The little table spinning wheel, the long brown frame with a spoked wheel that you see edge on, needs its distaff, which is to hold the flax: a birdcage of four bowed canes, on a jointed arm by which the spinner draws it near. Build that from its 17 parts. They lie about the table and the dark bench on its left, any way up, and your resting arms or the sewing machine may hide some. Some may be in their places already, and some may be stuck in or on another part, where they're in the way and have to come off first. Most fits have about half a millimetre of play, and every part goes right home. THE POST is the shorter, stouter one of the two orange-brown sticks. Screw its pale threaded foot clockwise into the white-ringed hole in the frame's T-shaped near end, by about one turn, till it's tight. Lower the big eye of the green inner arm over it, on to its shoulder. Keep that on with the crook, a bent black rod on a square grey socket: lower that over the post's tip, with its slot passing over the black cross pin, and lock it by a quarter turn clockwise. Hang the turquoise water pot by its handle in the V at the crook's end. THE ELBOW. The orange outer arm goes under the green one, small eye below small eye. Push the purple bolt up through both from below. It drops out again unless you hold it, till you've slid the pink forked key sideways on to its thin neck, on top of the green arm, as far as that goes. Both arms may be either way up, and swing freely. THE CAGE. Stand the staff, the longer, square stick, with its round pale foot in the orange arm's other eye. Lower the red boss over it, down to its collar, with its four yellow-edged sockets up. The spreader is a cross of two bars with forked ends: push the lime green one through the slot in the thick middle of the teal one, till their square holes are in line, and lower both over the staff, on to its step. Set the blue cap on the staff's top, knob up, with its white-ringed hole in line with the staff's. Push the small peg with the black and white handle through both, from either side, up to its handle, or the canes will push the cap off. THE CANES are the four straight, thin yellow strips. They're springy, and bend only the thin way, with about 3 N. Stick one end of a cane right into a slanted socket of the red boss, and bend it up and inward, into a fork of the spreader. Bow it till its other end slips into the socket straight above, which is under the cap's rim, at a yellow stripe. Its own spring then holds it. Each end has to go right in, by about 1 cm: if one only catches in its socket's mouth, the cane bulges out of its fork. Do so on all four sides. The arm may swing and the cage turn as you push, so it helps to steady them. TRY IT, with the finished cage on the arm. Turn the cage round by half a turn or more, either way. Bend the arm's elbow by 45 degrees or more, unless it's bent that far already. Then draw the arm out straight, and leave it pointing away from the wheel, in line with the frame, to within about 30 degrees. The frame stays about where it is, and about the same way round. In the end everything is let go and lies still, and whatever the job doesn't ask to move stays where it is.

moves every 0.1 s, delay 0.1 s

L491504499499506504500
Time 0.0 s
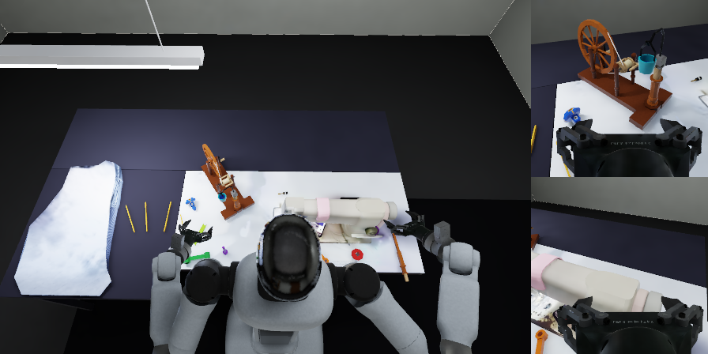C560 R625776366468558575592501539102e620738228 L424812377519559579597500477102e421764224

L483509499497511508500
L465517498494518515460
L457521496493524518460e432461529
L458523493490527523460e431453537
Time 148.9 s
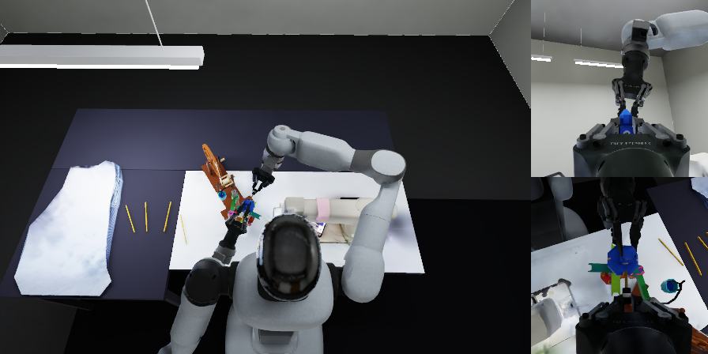C560 R485774392464591479412475540012e592699372 L477766382539467586591504459019e422772230

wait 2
R500499499
R500499498499499500490
R499499496
R498500494
R497501494
R497500494e498492498
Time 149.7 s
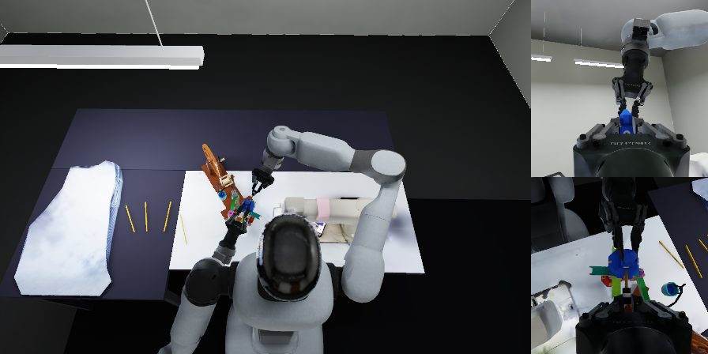C560 R485774390465591478412475540012e592698372 L477766382539467586591504459019e422772230

R497500495e498491498
R499501496
R498501495
R498500495
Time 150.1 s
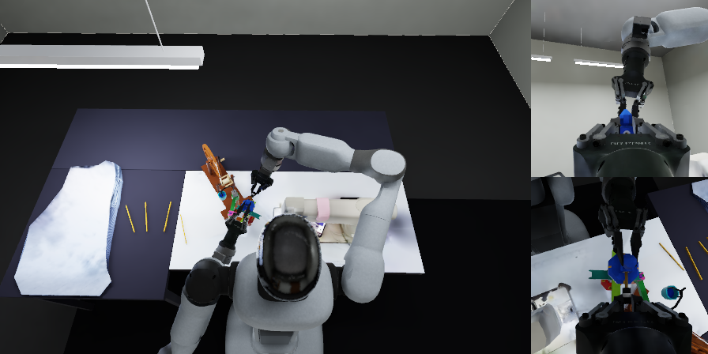C560 R484774389464591478412475540012e592696371 L477766382539467586591504459019e422772230

R498500496
R499500498
hold
hold
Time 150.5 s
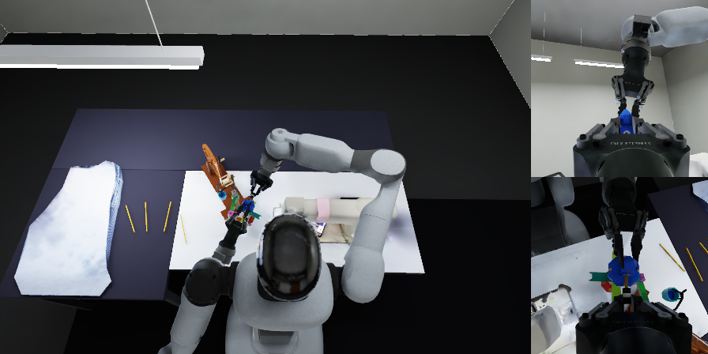C560 R484774388465591478412475540012e592696371 L477766382539467586591504459019e422772230

R498500497
R497500494
R496500492
R496500493501501500490
R496500493
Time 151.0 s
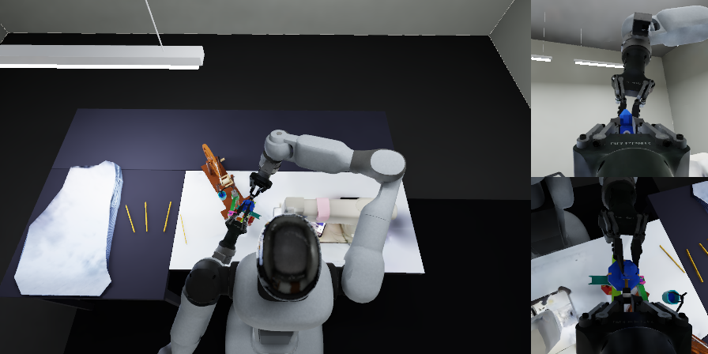C560 R482774385465591478412475541012e591696371 L477766382539467586591504460019e422772230

R497500493
R497500494
R497500494
R498500496
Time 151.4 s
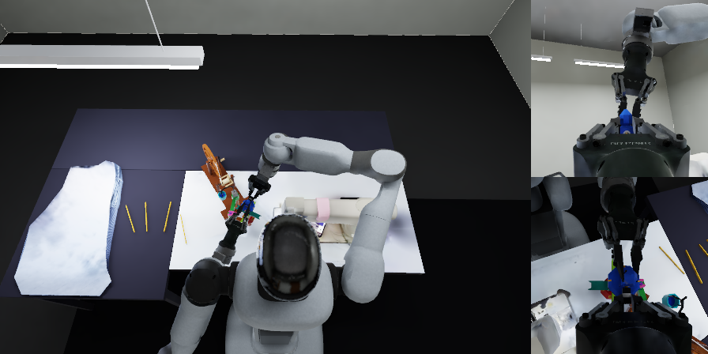C560 R481774383464591479412475541012e591695371 L477766382539467586591504460019e422772230

R499500498
hold
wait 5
R499500499500500500514 L500500500500500500514
R499500499500500500514 L500500500500500500514
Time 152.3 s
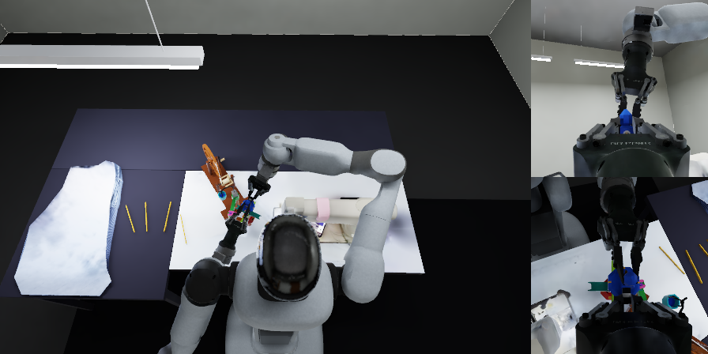C560 R481774383464591479412475541013e591695371 L477766382539467586591504460019e422772230

R500500499500499500512 L500500500500500500512
R502500503
R502500504
R502500503
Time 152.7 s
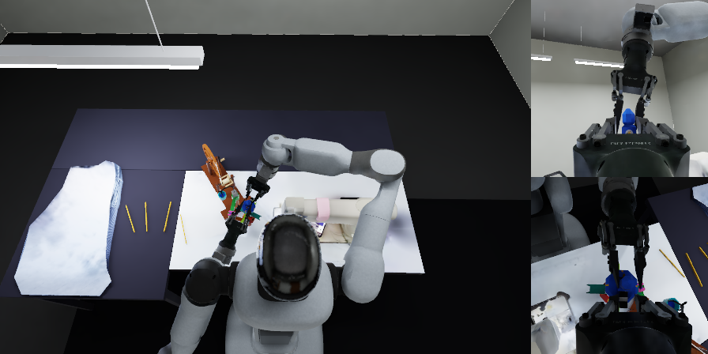C560 R481774382464591478412475540024e591695371 L477767382539467586591504460031e422772230

R502500502
hold
hold
hold
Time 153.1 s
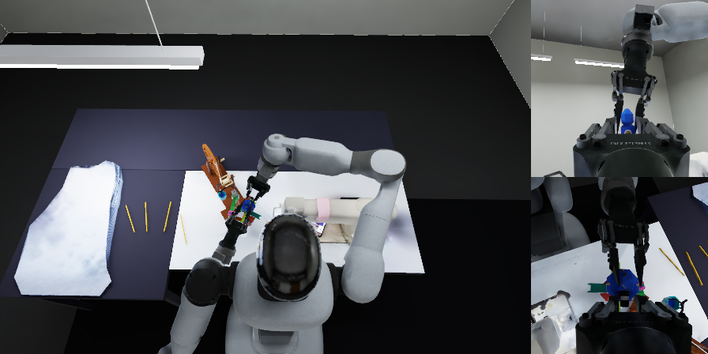C560 R481774382464591479412475540025e591695371 L477767382539467586591504460031e421772229

hold
R503491502 L495504493499500499500
R507483504501499500500 L490508486498500498500
R508473506504495501511 L485514481497500499480
R509469505507492501511 L482516478496500499480
R505476501513485501508 L477520489489500494486
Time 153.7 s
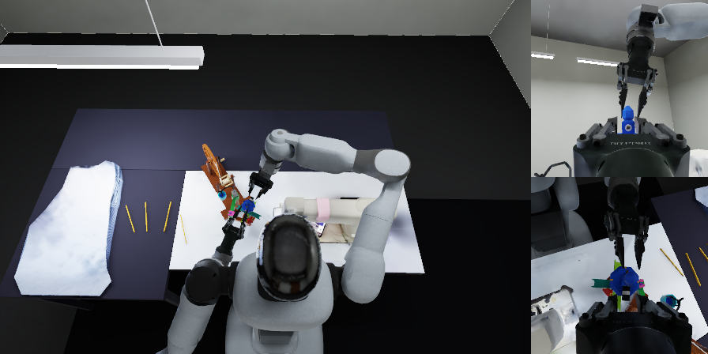C560 R484767384466592480410474535030e593692369 L473769376539468586591501459021e419766226

R501485496517477501500 L474522501483500490500e487478495
R497492490518474501500 L475522508481500490500e491482497
R496494491517476501500 L474521510481500491500
R497495489517476501500 L472526512479500494500
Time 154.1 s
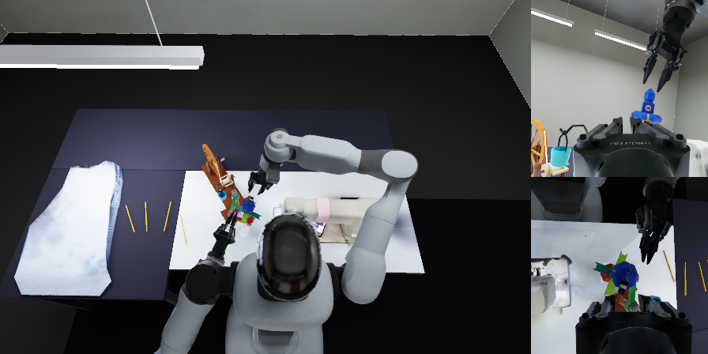C560 R485761384468595493405468499035e594687366 L462780376534484593590478463013e413756224

R497495490518475501500 L470530512476500495500e476477507
R497494488518474501500 L464536513473499498500e476476509
R497494488519473501500 L460540513471499500500
R497494488520472501500e513516502 L457541513470498504500
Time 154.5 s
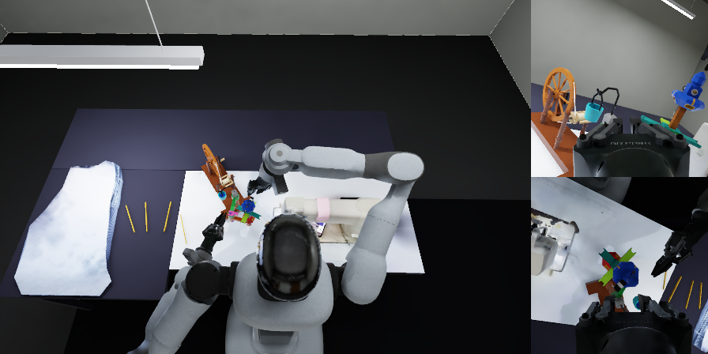C560 R484759381467594507413473458035e597686365 L448797381533517593588459476013e402747228

R497495487520471501500e514523504 L455542512470498506500
R496496485519471501500 L454540511472497508500
R496496485519471501500 L450541510473495511500
R497497487514478501500 L448540510474494512500e469502543
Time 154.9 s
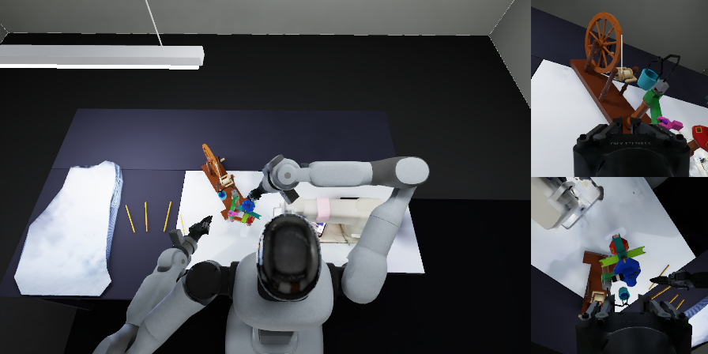C560 R484757379460589521439491421035e602692365 L429817384526557578591460499013e389742239

R498499489508485501500 L447538510475493513500
R499499493505491501500 L446537510478492513500
R502500496505494499500 L447535510480492513500e467479565
R501501496502497500500e501483491 L451534507482492511500e471471565
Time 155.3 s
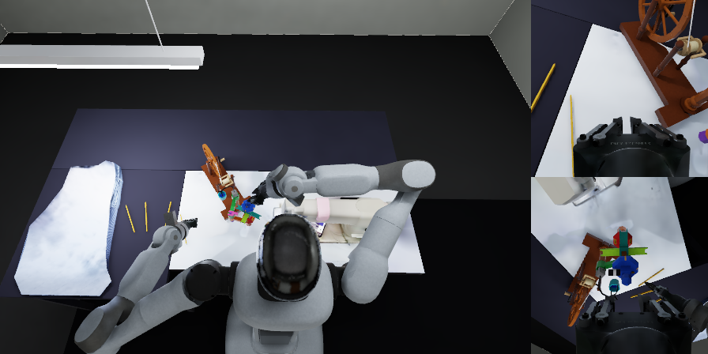C560 R483756376454586524455501411035e606693363 L408833386508584554595478520013e376741258

R501501497 L454529506485493511500
L461525503488493509500
R499501498e498482491 L468520504491494507500
R499500498e497477489 L477514503493496505500
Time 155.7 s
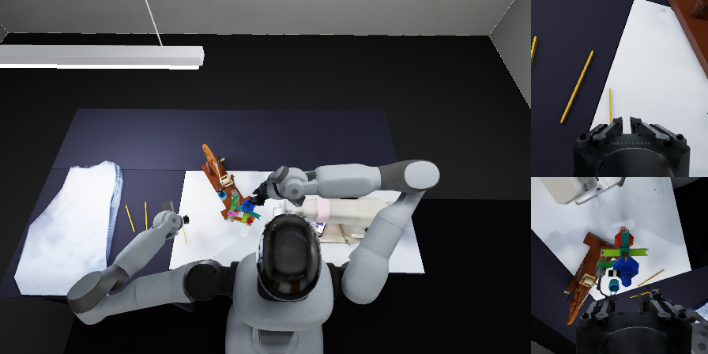C560 R483756376454585524457502410035e607688360 L392844387492593536595495532013e368732280

L482510502495497504500e497487526
L490505502498498502500
R499501498e498490495 L495502501
Re498489494
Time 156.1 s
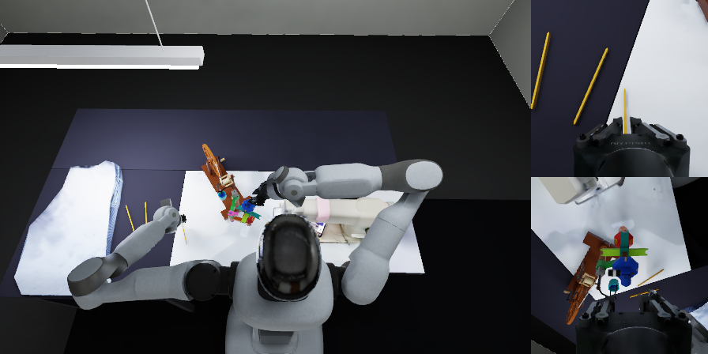C560 R483756375454585524457502410035e606684358 L387848387487594530593501536013e366728289

hold
hold
hold
hold
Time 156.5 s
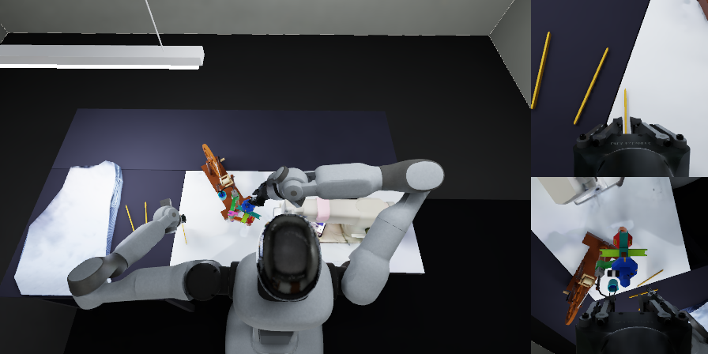C560 R483756375454585524457502410035e606682357 L387848387487594530593501536013e366728289

hold
hold
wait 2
R499507501
R499514501501500500500
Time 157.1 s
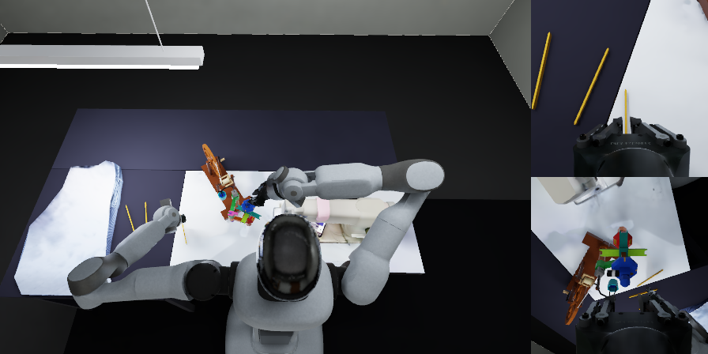C560 R483756375454585524457502410035e606682357 L386848387487594530593501536013e366728289

R498522500e493498503
R497524501501500500500e491495503
R496522503
R494520502
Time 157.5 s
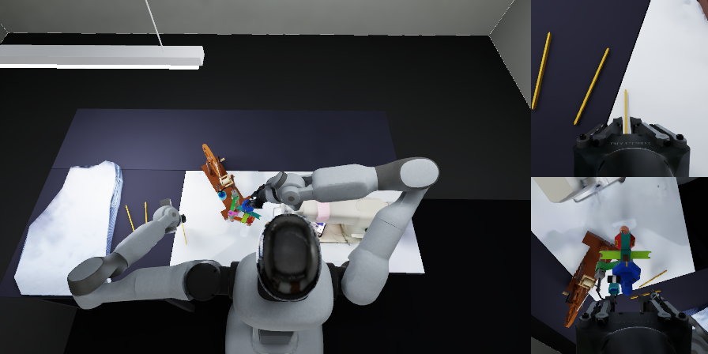C560 R481764377453584526457504410035e603682359 L386848387487594530593501536013e366728289

R494514503
R496509504e489491500
R498504504500501500465e492488497
R501501503500501499465
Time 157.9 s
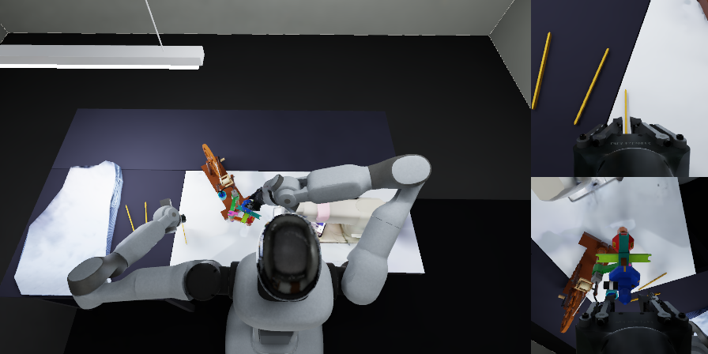C560 R479769377453585525457503410030e600682361 L386848387487594530593501536013e366728289

R500500502500501500476
R500499502500500500482
R500500502500500500482
R500500502500500500482
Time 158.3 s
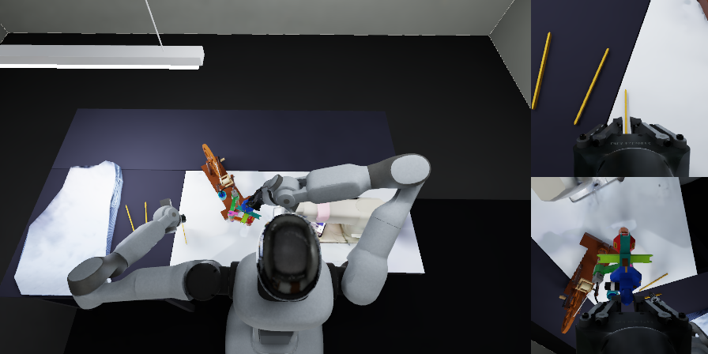C560 R479769377454585525457503410018e599680360 L386848387487594530593501536013e366728289

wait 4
L499504505
L497509511
L496515513
L494518512
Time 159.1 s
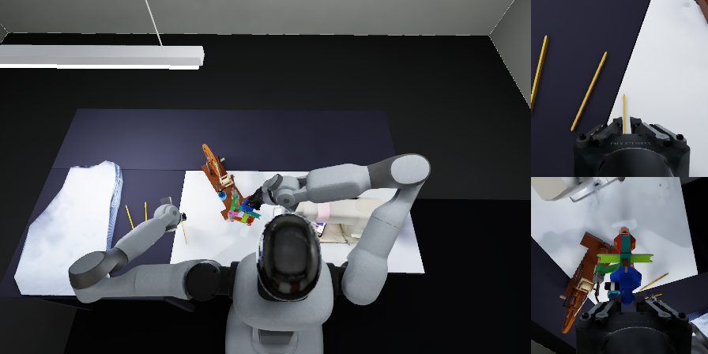C560 R479769377454585525457503410018e599680360 L386850391487594531593501536013e366726294

L495519509
L495519506
L496515502
L496511500
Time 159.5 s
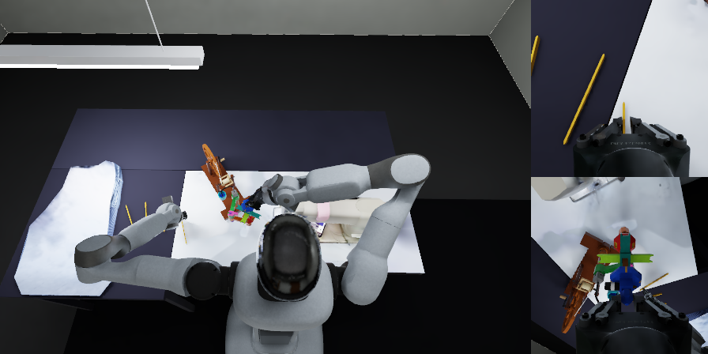C560 R479769377454585525457503410018e599680360 L385857395487594531593501536013e367722306

L498506499499500500487
L500503499499500500487
L501501499499500500494
hold
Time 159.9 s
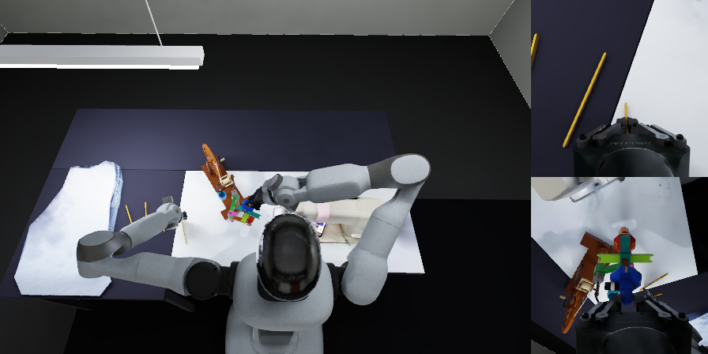C560 R479769377454585525457503410018e599680360 L384858395487594530593501536003e367721309

hold
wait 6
L500491499
L501481499501500499497
L504463504504500499497
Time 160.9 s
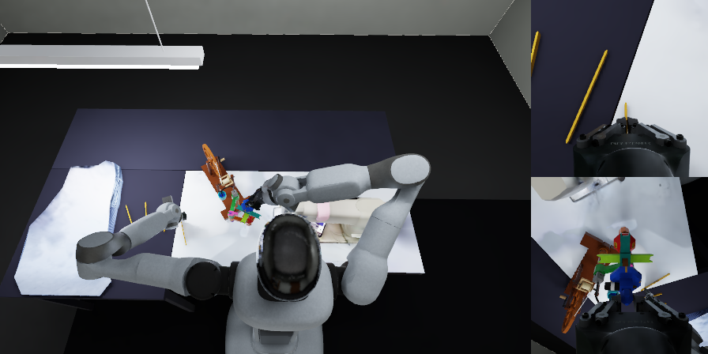C560 R479769377454585525457503410018e599680360 L384857394487595528593502536003e367722306

L507452505505500498497
L513441507507500497497
L515435507509501496497
L518432507511501496497
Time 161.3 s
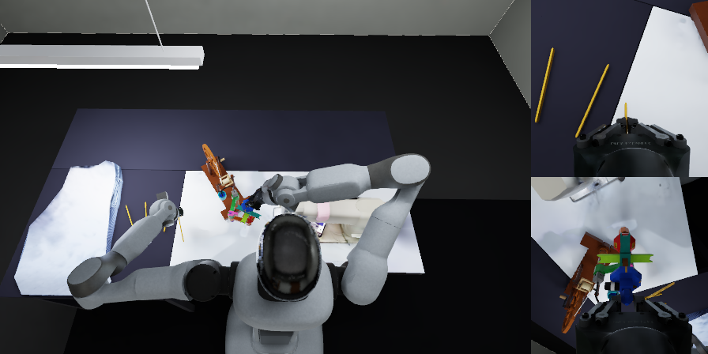C560 R479769377454585525457503410018e599680360 L386838393489594533593498536003e367730286

L517433505511500496497
L518433504511501496497e507501469
L516433505511501496497e504483475
L515433503510501496497
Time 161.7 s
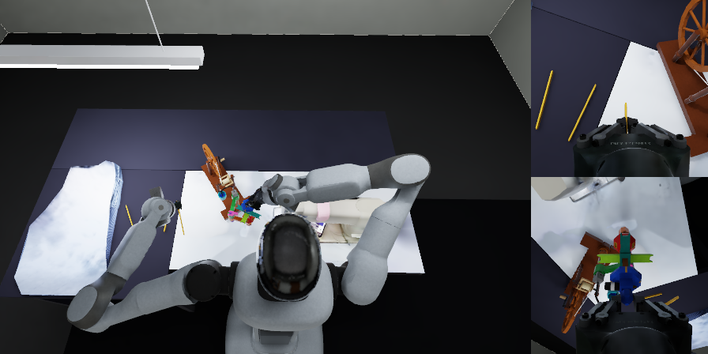C560 R479769377454585525457503410018e599680360 L392813395495589546593487535003e370735270

L514432502511501497497
L516432502512501496497
L519432501513501495497
L528450501520501493497
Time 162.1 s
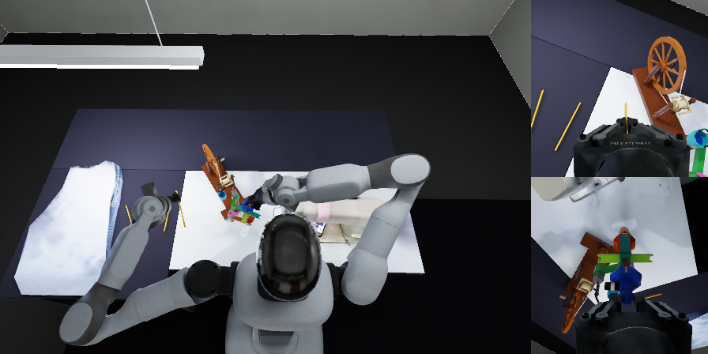C560 R479769377454585525457503410018e599680360 L400783395502580560592475531003e375730257

L538469500526501490497
L548488495527502487497
L550494496528502487497e535509452
L548498495526502487497e528503465
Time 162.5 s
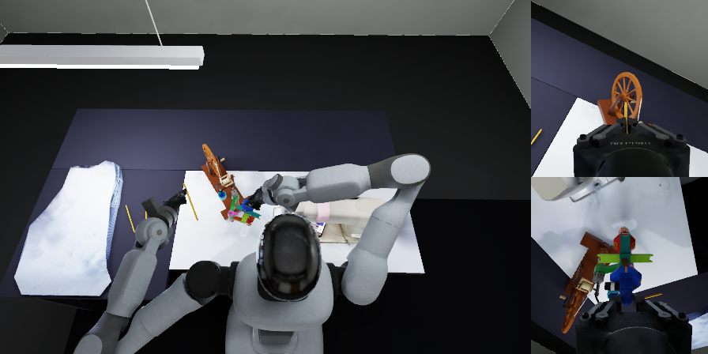C560 R479769377454585525457503410018e599680360 L413774397511554584588455517003e385735242

L545501494524503487497
L539502496522502488497
L533505497520501489497
L528510498519500490497
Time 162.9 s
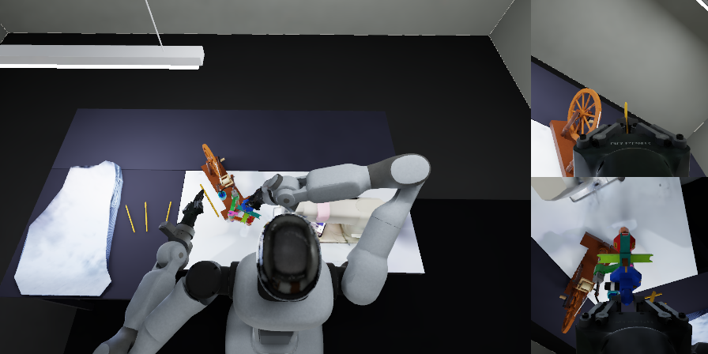C560 R479769377454585525457503410018e599680360 L430772396520519596580440495003e392739234

L525514498517500491497
L522516498515501492497
L519515499514501493497e516546507
L515514500512500495497e524546502
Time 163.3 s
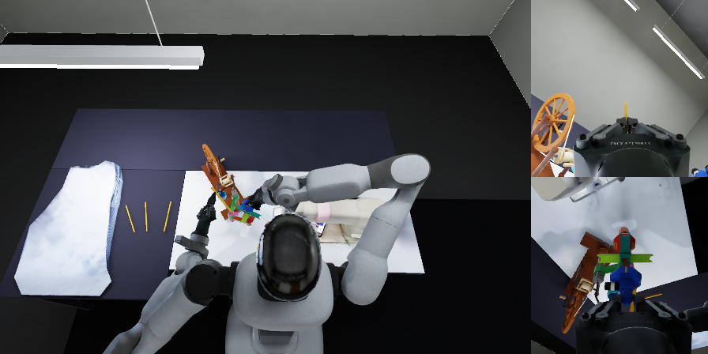C560 R479769377454585525457503410018e599680360 L442776396522492597572434478003e394753238

L513513500511499495497
L509509500508499496497
L506508501505499498497
L502502501503500499497e518515495
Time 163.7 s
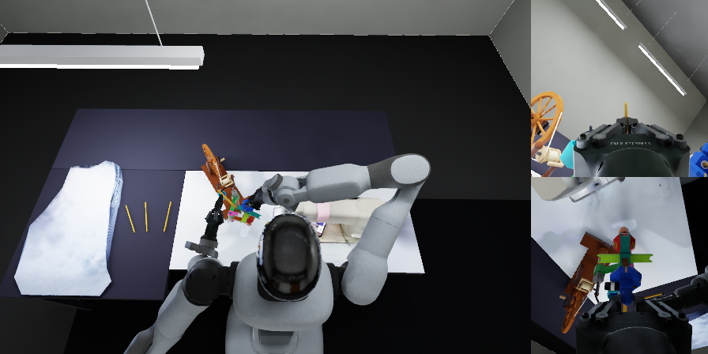C560 R479769377454585525457503410018e599680360 L447780395522478595568433470003e402767240

Le515510494
L496497501
L497497501
L498497501
